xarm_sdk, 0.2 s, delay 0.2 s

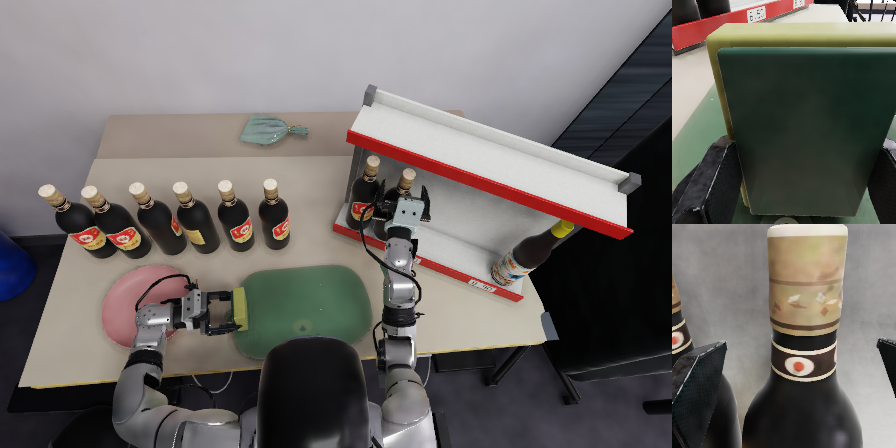R 460 -206 221, 97 -19 12, -19 -98 0, 81. L 246 147 60, 12 -98 -13, -99 -12 2, 56. Camera 12 15 855, 49 -10 -87, -5 -100 8
right.set_servo_cartesian([460.4, -205.9, 220.6, 1.2, -83.0, 167.7])
right.set_gripper_position(842)
left.set_servo_cartesian([245.7, 147.2, 59.7, 173.5, -82.3, -76.6])
left.set_gripper_position(587)

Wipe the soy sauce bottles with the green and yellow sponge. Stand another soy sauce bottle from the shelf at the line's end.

right.set_servo_cartesian([459.5, -204.0, 240.6, -2.2, -79.6, 171.3])
right.set_gripper_position(848)
left.set_servo_cartesian([245.8, 147.2, 59.8, 174.3, -82.3, -77.3])
left.set_gripper_position(164)
